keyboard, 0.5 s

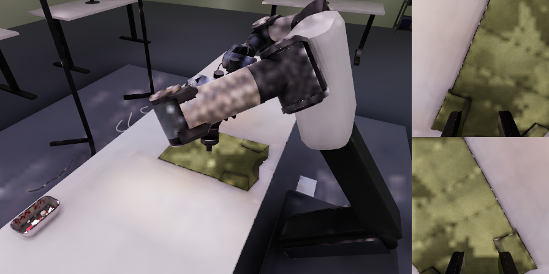R 105 627 948, -8 100 -1, 83 7 55, 31. L 14 628 757, -2 100 4, 0 -4 100, 32. Camera 755, 0 61 79, 100 0 0

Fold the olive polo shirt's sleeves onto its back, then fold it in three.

R> a25 f8 w13 e8 j1 L> a26 f8 w12 i1 q8
